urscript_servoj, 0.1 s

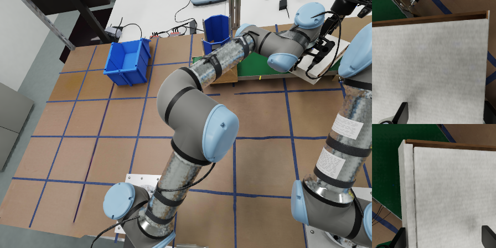R joints 76 -45 53 -80 -81 -242, 721 -382 143, -26 25 -93, -69 63 36, 88. L joints -129 -142 -54 -53 91 95, 625 -290 135, 26 -25 -93, -68 64 -36, 88. Camera -2 2 859, 40 24 -89, 9 -97 -22
servoj([1.3177, -0.7922, 0.9183, -1.3910, -1.4157, -4.2283]) # right
rq_move(0) # right
servoj([-2.2518, -2.4713, -0.9480, -0.9197, 1.5798, 1.6527]) # left
rq_move(0) # left

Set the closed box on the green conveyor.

servoj([1.3203, -0.7808, 0.9081, -1.3806, -1.4153, -4.2304]) # right
rq_move(1) # right
servoj([-2.2522, -2.4812, -0.9312, -0.9122, 1.5812, 1.6519]) # left
rq_move(1) # left
